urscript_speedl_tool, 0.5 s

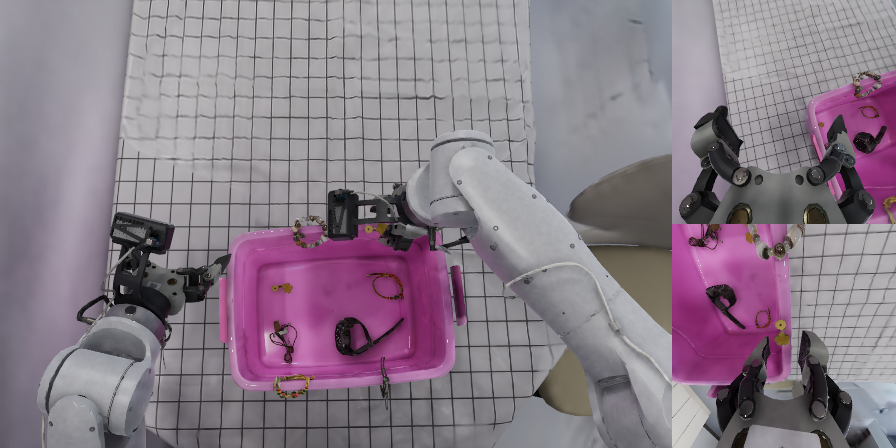R 111 804 192, -25 97 0, 1 0 100, 41. L -190 752 148, 18 60 78, 98 0 -22, 121. Camera 996, 4 97 23, 100 -4 0

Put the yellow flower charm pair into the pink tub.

speedl(in_tool([0.002, 0.001, -0.001, -0.01, 0.00, 0.00]), a=5) # right
rq_move(234) # right
speedl(in_tool([0.000, 0.000, 0.000, 0.00, 0.00, 0.00]), a=5) # left
rq_move(0) # left
